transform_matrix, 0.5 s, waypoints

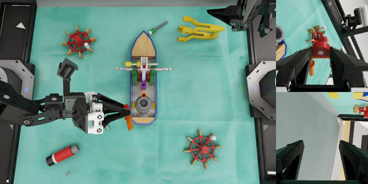R 232 -225 170, 32 77 -55, -94 32 -9, 46. L -86 45 203, 8 -94 -34, -45 -34 82, 23. Camera -133 2 687, 19 1 -98, 1 -100 -1
right matrix: -0.112 -0.942 0.317 0.232 -0.544 0.325 0.774 -0.225 -0.832 -0.086 -0.549 0.170; gripper: 0.046
left matrix: 0.888 -0.453 0.080 -0.086 -0.088 -0.339 -0.937 0.045 0.451 0.825 -0.341 0.203; gripper: 0.023

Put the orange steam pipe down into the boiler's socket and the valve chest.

right matrix: -0.059 -0.996 0.071 0.210 -0.681 0.092 0.727 -0.265 -0.730 -0.006 -0.683 0.097
left matrix: 0.411 -0.911 0.035 -0.043 -0.240 -0.146 -0.960 0.021 0.880 0.386 -0.278 0.191; gripper: 0.010
